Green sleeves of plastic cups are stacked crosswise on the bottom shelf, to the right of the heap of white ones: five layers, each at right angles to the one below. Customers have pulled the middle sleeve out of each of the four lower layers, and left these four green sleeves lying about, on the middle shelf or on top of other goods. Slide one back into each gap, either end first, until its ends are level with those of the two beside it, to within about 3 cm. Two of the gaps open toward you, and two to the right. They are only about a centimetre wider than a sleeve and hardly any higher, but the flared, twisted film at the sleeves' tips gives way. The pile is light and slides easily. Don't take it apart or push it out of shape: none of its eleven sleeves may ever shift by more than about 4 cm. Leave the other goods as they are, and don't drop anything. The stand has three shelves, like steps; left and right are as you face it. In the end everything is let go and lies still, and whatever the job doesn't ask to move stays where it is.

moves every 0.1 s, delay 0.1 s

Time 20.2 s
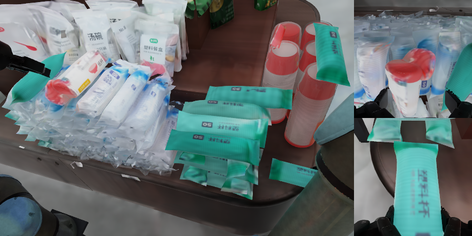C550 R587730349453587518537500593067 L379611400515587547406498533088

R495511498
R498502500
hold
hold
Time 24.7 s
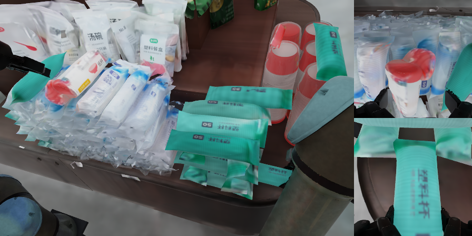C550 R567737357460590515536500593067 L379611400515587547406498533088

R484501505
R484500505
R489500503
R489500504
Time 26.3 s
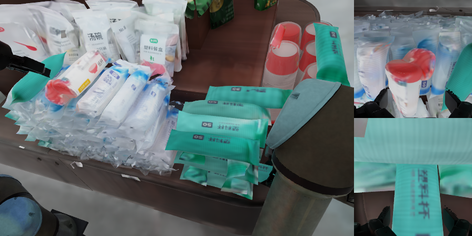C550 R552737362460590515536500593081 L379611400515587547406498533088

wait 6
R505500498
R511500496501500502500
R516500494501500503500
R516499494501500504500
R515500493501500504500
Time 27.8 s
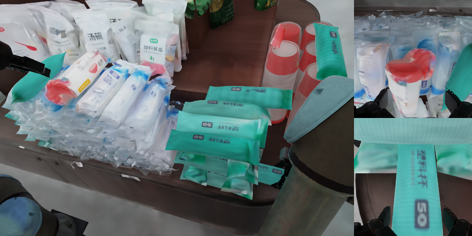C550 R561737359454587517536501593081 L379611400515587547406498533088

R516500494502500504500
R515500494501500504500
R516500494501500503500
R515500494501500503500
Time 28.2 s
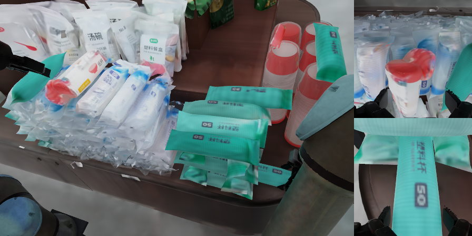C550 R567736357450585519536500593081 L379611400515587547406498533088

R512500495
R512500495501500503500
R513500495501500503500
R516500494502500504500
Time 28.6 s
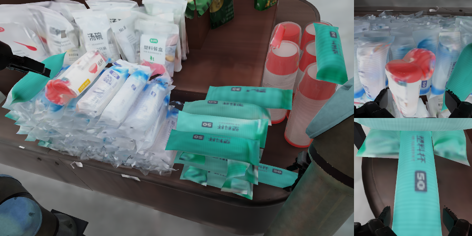C550 R571736355448583520536500593081 L379611400515587547406498533088

R515500494501500503500
R516500494501500503500
R516500494501500503500
R513500495501500503500
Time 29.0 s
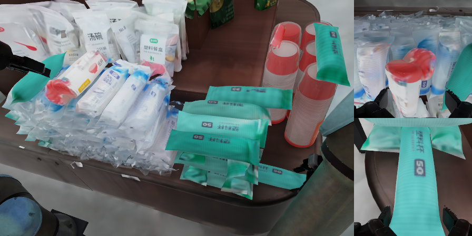C550 R576736353444580521536500593081 L379611400515587547406498533088

R512500495501500503500
R512500495501500503500
R515500494502500503500
R515500494502500503500
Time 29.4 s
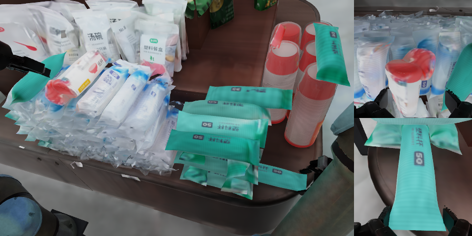C550 R582736351441578522536500593081 L379611400515587547406498533088

R516500494502500504500
R516500494501500504500
R512500495501500503500
R511500496500500501460
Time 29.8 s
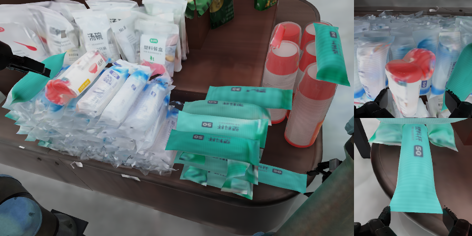C550 R587736349438574524536500593081 L379611400515587547406498533088

R512500495500500500460
R509500496500500500460
R503501498500500500460
R499501500500500500460
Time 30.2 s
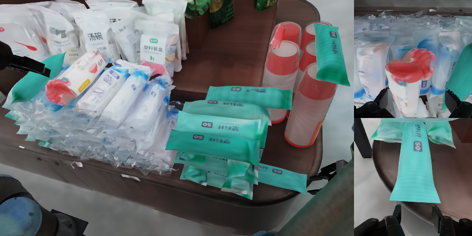C550 R590736348438574524536500593045 L379611400515587547406498533088

R498501500500500500460
R498500500500500500470
R498500501500500500485
R498500501
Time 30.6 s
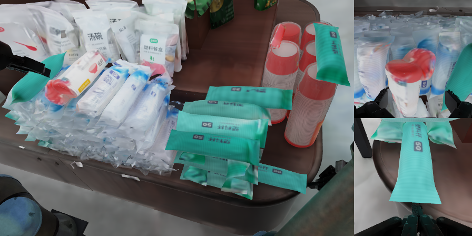C550 R589736348438574524536500593001 L379611400515587547406498533088

hold
R493500502
R488500505
R484499506
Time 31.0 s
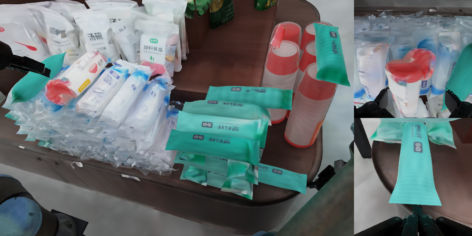C550 R588736349438574524536500593001 L379611400515587547406498533088

R485499506
R484499506
R484500506
R484500506
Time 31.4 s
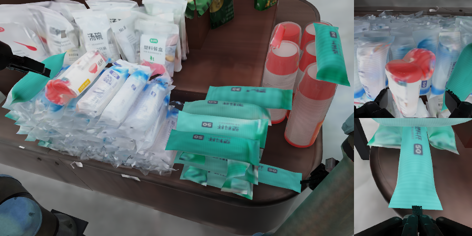C550 R582736351437574524536500593001 L379611400515587547406498533088

R488500505
R488499505
R488499505
R485499506
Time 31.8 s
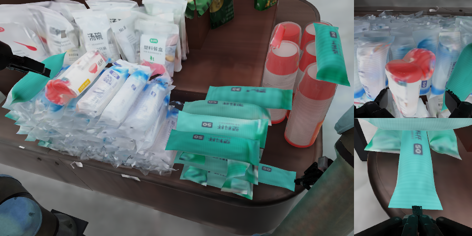C550 R577736353437574524536500593001 L379611400515587547406498533088

R484500506
R484499506
R484499506
R485499506
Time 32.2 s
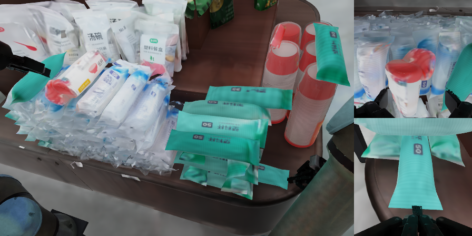C550 R572736355438574524536500593001 L379611400515587547406498533088

R488500505
R488500505
R487500505
R484500505
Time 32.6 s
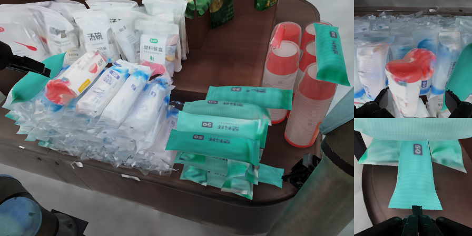C550 R567736357438574524536500593001 L379611400515587547406498533088

R484500505
R484500506
R484500506
R484500506
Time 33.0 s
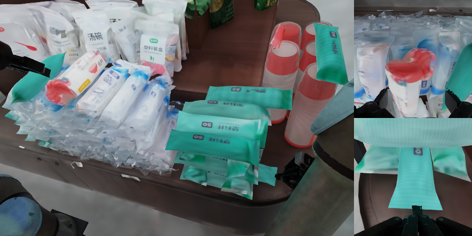C550 R562736359438574524536500593001 L379611400515587547406498533088

R487500504
R487500504
R487501504
R484501506
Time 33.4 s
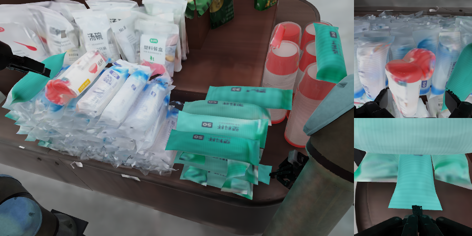C550 R557736361438574524536500593001 L379611400515587547406498533088

R484501506
R484500506
R484500505
R484500505
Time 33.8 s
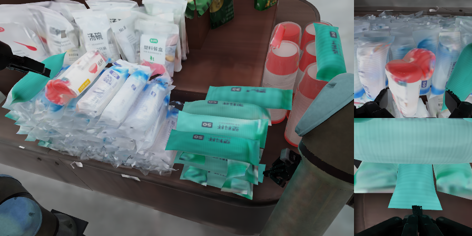C550 R552736363438574524536500593001 L379611400515587547406498533088

R487501504
R491501503
R493500502
R506492497
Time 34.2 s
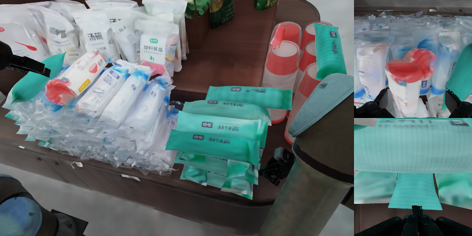C550 R547736364438574524536500593001 L379611400515587547406498533088

R518484492
R536470486500500500540
R544462484500500500540
R550456482500500500540
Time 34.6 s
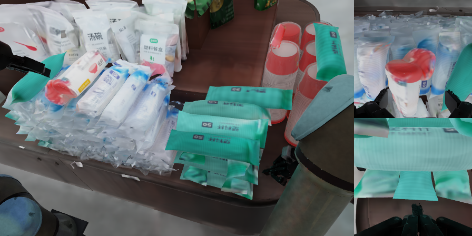C550 R555730361437574524536500593007 L379611400515587547406498533088

R550456481500500500540
R549456481500500499540
R549456481500500499540
R532472488500500499539
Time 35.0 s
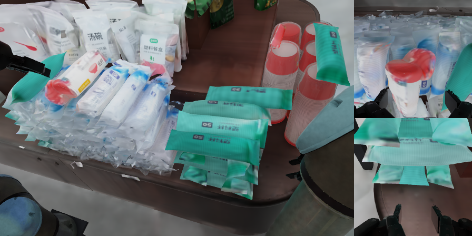C550 R572714355437574524536501593055 L379611400515587547406498533088

R514488495500500500527
R500500500500500500515
hold
hold
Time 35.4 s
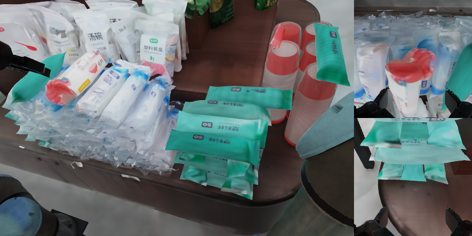C550 R578709352438574524536500593088 L379611400515587547406498533088

hold
R495486505503500499500
R490472511506499498500
R485455517510499496500
R484450519511499495500
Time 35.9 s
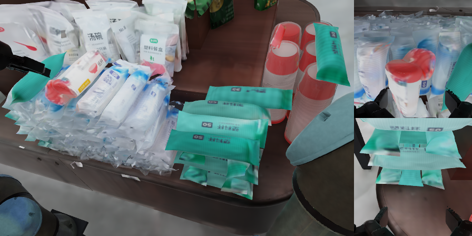C550 R576703355439574527536496593088 L379611400515587547406498533088

R483446520511499494500
R482446520510499494500
R482446521510499493500
R483446522510499493500
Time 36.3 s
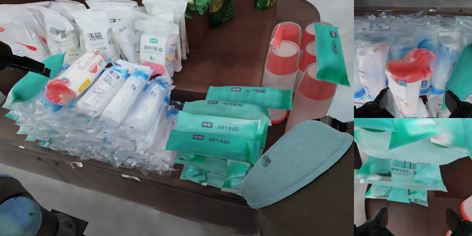C550 R570684362444574536533481592088 L379611400515587547406498533088

R485448526510499492500
R487449530510499491500
R491455538510499491500
R494459544509499491500
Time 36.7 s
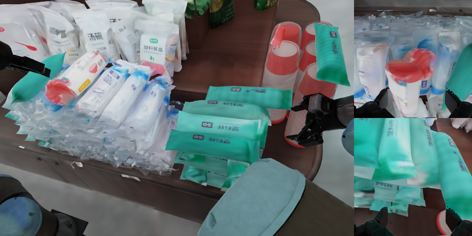C550 R564665372451575545530466589088 L379611400515587547406498533088

R497467545508499492500
R498472541507499492500
R499485524504500495500
R500493510
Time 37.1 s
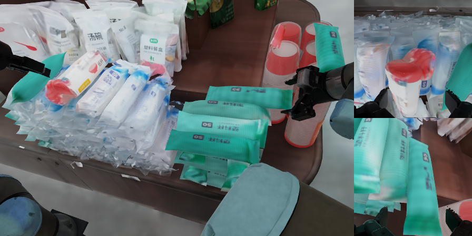C550 R563653388458574552524454585088 L379611400515587547406498533088

hold
hold
hold
R499504504499500500495
R498508508499500501495
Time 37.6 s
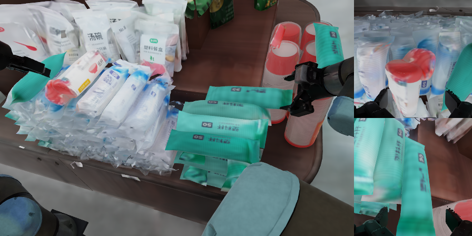C550 R563653388458575552524454585088 L379611400515587547406498533088

R497512512499500501495
R497512512499500501500
R496511512
R497512510498500500500
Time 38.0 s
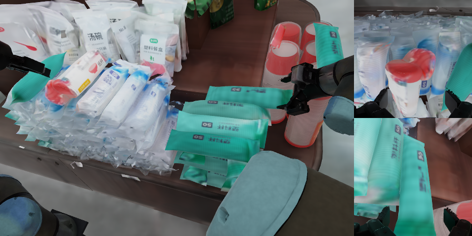C550 R562657392458575551525456586083 L379611400515587547406498533088

R498513509
R498515508
R498515508499500500500
R497515508
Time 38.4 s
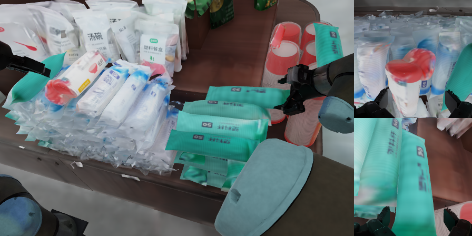C550 R561661395458576550525456587083 L379611400515587547406498533088

R497515508498500501500
R498514509
R498514508498500501500
R499510506
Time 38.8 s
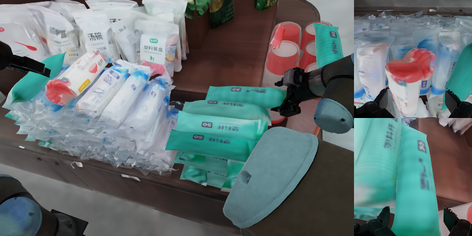C550 R560666398457576549525458587083 L379611400515587547406498533088

R499507504
R500503502500500500460
R499502502500500500460
R500501501500500500460
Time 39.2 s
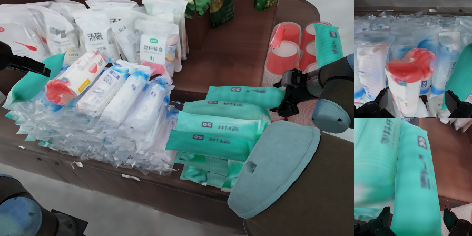C550 R560669399457576548525459588076 L379611400515587547406498533088

R500501501500500500460
R500501500500500500460
R500500500500500500460
R500500500500500500460
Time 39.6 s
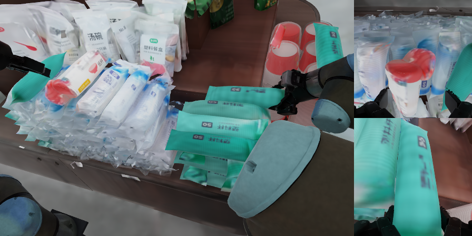C550 R560669399457576548525459588067 L379611400515587547406498533088

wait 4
R501488501
R501476503
R501465504
R501464504
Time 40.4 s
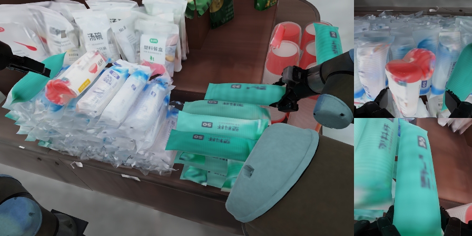C550 R560664400457576548525460588067 L379611400515587547406498533088

R497465501499505501490
R493467500499510502490
R486474497498517503490
R484480495498519504490
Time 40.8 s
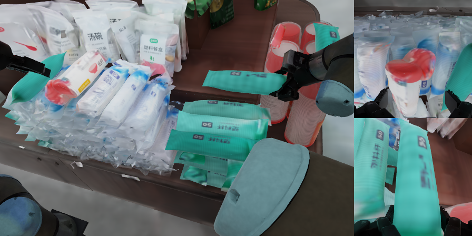C550 R559652400459576550533461586067 L379611400515587547406498533088

R482484494498522505490
R483484494499522505490
R482485494499522505490
R483485493499521505490
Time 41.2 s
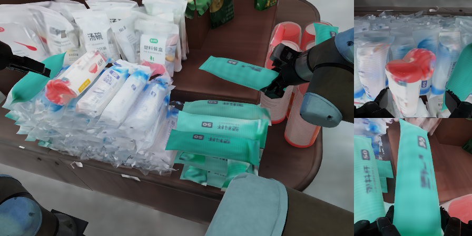C550 R553646398469576558557466575067 L379611400515587547406498533088

R483485494499521505490
R483485494499522505490
R484486494499520505490
R485488494500518504490
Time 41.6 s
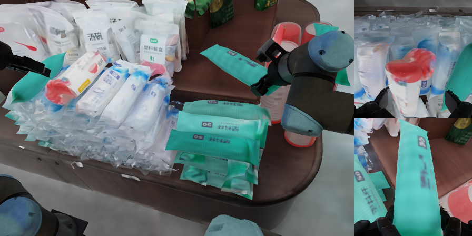C550 R547641396481575563577471557067 L379611400515587547406498533088

R491492497500510502490
R496496499500504501490
hold
hold
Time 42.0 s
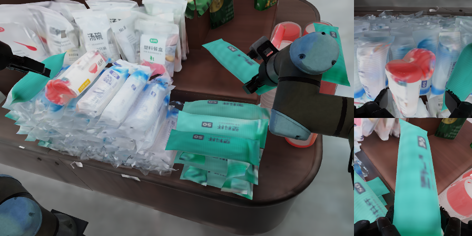C550 R544639395487575565584474548067 L379611400515587547406498533088

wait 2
R495500498
R482501493499500501490
R462502484498501502490
R443503473497502503490
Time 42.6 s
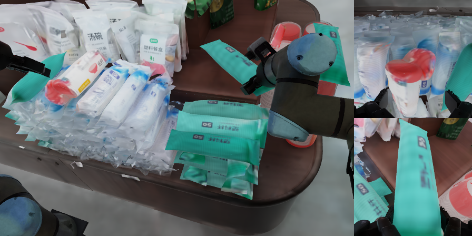C550 R540639394486575564584475548067 L379611400515587547406498533088

R428506461496502504490
R418506450495502504490
R413508438495503504490
R413509427495504504490
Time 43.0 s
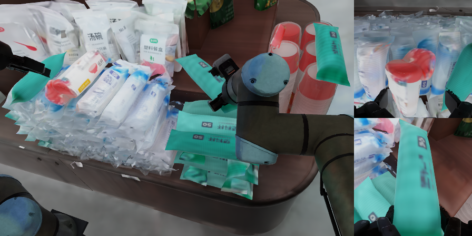C550 R514641379484578561586481547067 L379611400515587547406498533088

R418511417496504504490
R426511409496504504490
R436512403497504504490
R448512401498504505490
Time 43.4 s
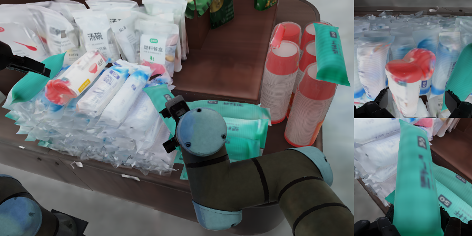C550 R485645349483580557589488543067 L379611400515587547406498533088

R461512403500504505490
R473513407500504505490
R483512414501504506490
R491512423501504506490
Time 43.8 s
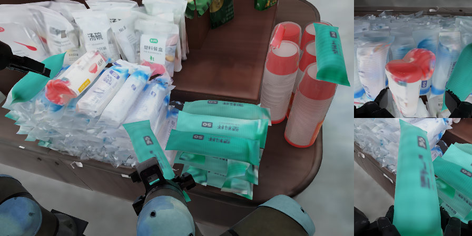C550 R471650311480579558592495538067 L379611400515587547406498533088

R498511433502503506490
R502510444502503505490
R504508456502502505490
R504506469501502504490
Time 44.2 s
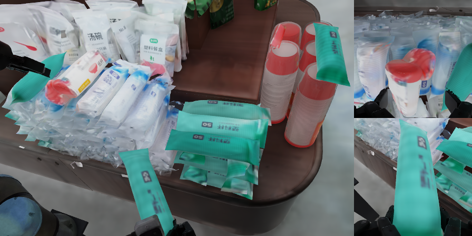C550 R470653291477577560594500535067 L379611400515587547406498533088

R504504482501501503490
R503502492
R501501498
hold
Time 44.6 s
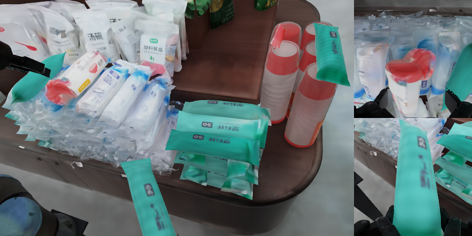C550 R471654285476575561594503534067 L379611400515587547406498533088

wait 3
R500503501
R498511503498503500490
R495524505496508500490
R493537507494513499490
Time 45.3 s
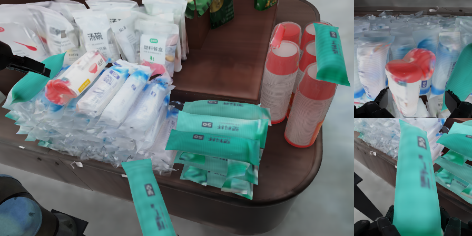C550 R471656285477576561595503532067 L379611400515587547406498533088

R493548507494516499490
R495557506494518499490
R498564504495520499490
R501568501496521498490
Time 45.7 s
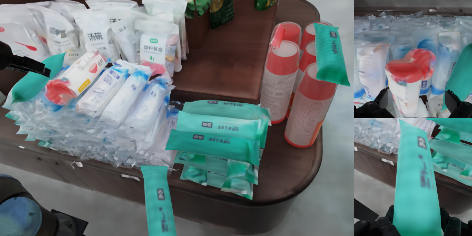C550 R469674288490580559599504512067 L379611400515587547406498533088

R506569498497522497490
R510567495499522497490
R515563494501521497490
R518558492503518498490
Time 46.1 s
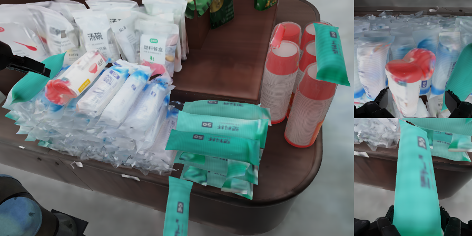C550 R471698287508582557599501485067 L379611400515587547406498533088

R519550492504516498490
R518541492504513498490
R515530494503510498490
R510518496502505499490
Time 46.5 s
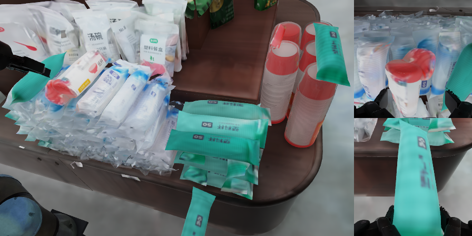C550 R477715284521579557594500466067 L379611400515587547406498533088

R505507498
R501502499
hold
hold
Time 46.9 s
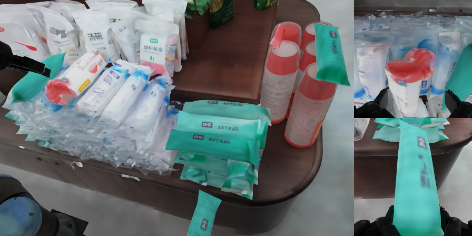C550 R479718283523578558593500463067 L379611400515587547406498533088

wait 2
R502500506
R504501512
R506502516
R506503515
R506502515499501500490
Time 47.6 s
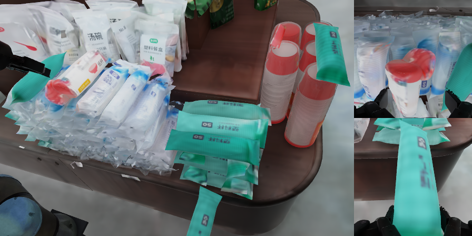C550 R480719288523578558593500463067 L379611400515587547406498533088

R507502515
R507501515
R507501514
R506501515499499500490
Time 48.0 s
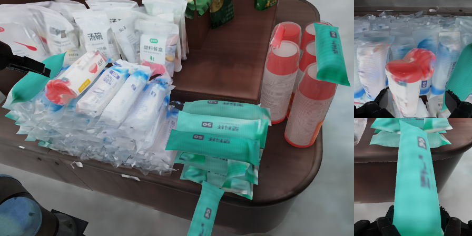C550 R482719293523579557593500462067 L379611400515587547406498533088

R506501515
R507501515
R505501511
R505501511499500501490
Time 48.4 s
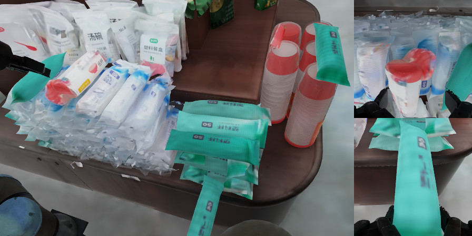C550 R484719299523579557593500463067 L379611400515587547406498533088

R505501512
R507500515
R506501515
R506501515
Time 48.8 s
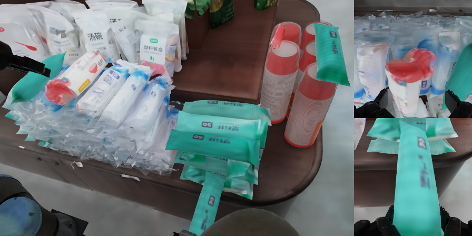C550 R486719303522579556593501463067 L379611400515587547406498533088

R506501515499500500490
R505500511
R504500510
R503500510
